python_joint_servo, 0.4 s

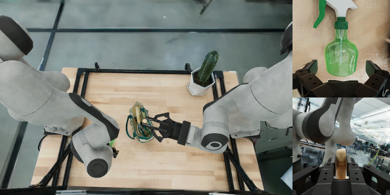R joints 20 0 15 -166 -134 93 109, -89 15 319, 25 96 13, 93 -27 26, 16. L joints -44 -3 2 -160 16 133 18, -148 230 101, 40 16 -90, 37 87 32, 85. Camera -309 16 1024, 43 1 -90, 2 -100 0
right.servo_j([0.351, -0.005, 0.264, -2.890, -2.332, 1.619, 1.906])
right.gripper.move(0.016)
left.servo_j([-0.774, -0.052, 0.043, -2.796, 0.282, 2.328, 0.308])
left.gripper.move(0.085)

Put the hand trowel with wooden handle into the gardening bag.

right.servo_j([0.347, 0.003, 0.267, -2.882, -2.370, 1.588, 1.949])
right.gripper.move(0.000)
left.servo_j([-0.763, -0.037, 0.035, -2.782, 0.275, 2.321, 0.310])
